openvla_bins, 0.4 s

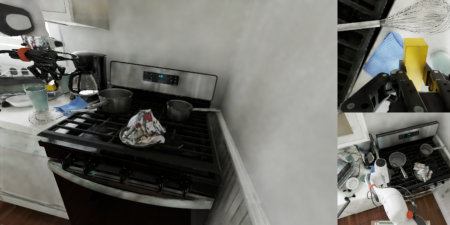R -562 -136 662, -17 79 59, -95 3 -31, 27. Camera 412, 12 -90 -43

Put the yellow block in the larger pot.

163 122 140 127 128 128 0
